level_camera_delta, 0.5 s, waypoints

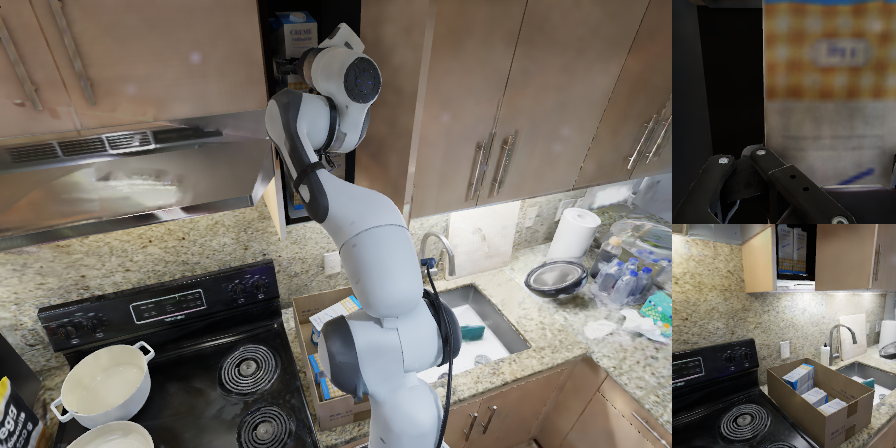R -90 191 938, -37 10 92, -93 0 -38, 67. Camera 1198, 0 57 82, 100 1 0

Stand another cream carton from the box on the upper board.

R503523493499500499461
